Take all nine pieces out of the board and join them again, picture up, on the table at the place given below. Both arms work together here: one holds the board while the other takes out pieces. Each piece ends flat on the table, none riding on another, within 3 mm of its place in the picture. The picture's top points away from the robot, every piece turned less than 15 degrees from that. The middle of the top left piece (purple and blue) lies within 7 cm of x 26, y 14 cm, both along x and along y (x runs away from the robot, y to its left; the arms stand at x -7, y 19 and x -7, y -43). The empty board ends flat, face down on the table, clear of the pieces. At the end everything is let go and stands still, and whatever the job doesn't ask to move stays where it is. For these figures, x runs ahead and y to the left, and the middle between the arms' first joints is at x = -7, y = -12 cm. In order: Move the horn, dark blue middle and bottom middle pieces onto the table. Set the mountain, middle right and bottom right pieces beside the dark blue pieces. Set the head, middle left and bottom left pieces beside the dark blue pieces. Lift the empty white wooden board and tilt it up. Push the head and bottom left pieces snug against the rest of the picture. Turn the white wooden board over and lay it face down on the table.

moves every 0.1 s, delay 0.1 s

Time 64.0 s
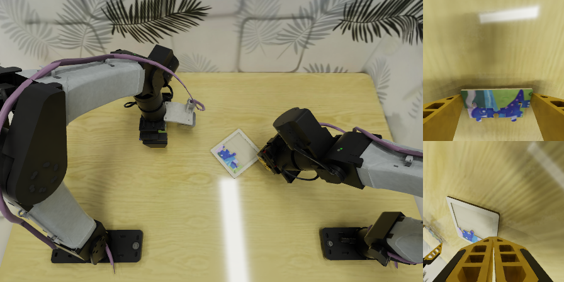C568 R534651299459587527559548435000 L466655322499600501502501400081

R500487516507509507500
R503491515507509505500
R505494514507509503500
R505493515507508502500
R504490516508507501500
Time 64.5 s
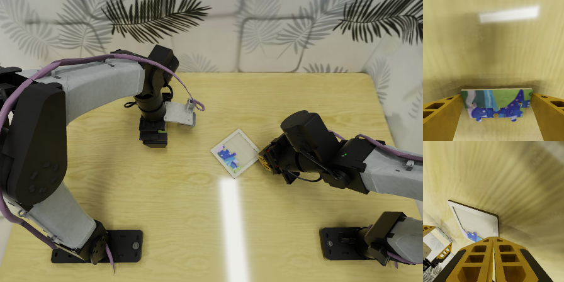C568 R534652299453584528550552431000 L466655322499600501502501400081

R504489516507506500500
R505490515507506499500
R506491514507506498500
R506491513507506498500
R505491512506505498500
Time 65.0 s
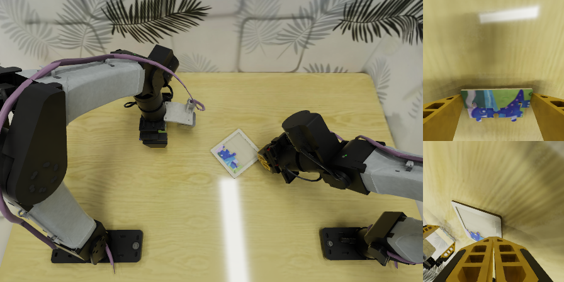C568 R534652300452582530548554431000 L466655322499600501502501400081

R505492510505504498500
R503493508504503499500
R502496506503502499500
R500497503
R499498502
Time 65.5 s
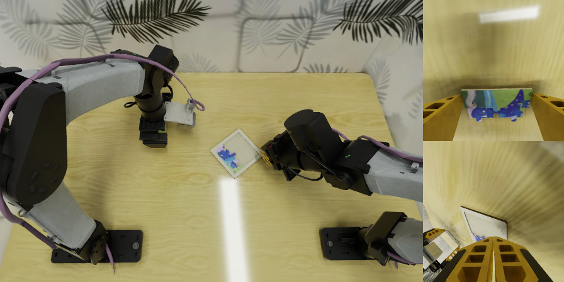C568 R535650303454581536546556431000 L466655322499600501502501400081

R499498501
R498498500
R498498500
hold
hold
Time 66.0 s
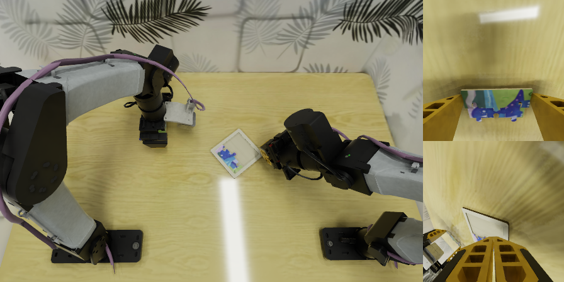C568 R535650303455581537546557432000 L466655322499600501502501400081

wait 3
L498503500
L497506500
L496509501
L497510501
L497510499
L498509497
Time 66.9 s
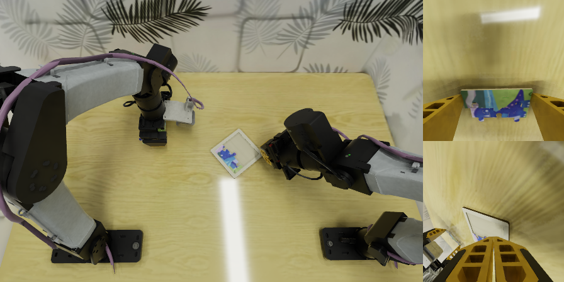C568 R535650303455581537546557432000 L466655323500600502503502400081

L498508496
L498508495
L498508495
L498507496
L498504497
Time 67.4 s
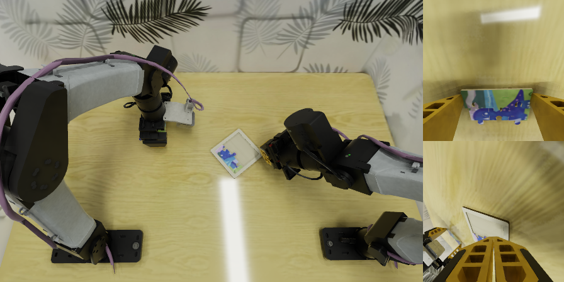C568 R535650303454581536546557432000 L466656322500600501503501400081

L499502499
L499501499
hold
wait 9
L500500499500499500507
L500500499500499500507
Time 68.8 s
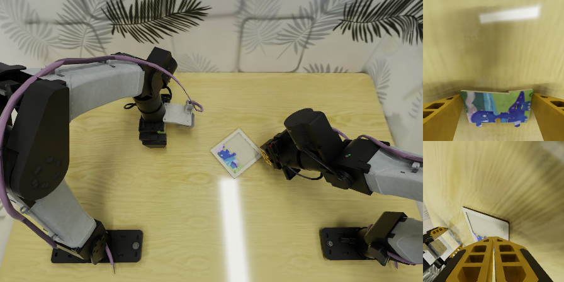C568 R535650303454581536546557432000 L465657322500600501502501400083

hold
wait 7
L500500498
L500500497
L500500495
L500500494
